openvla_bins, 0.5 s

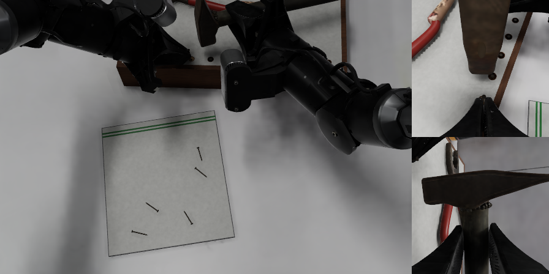R 42 -155 733, -54 -61 58, -5 -67 -74, 21. L -37 -113 774, 71 13 70, 29 85 -45, 0. Camera 707, -9 -45 -89

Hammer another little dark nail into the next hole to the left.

126 128 125 128 129 127 0 129 131 132 128 128 128 0
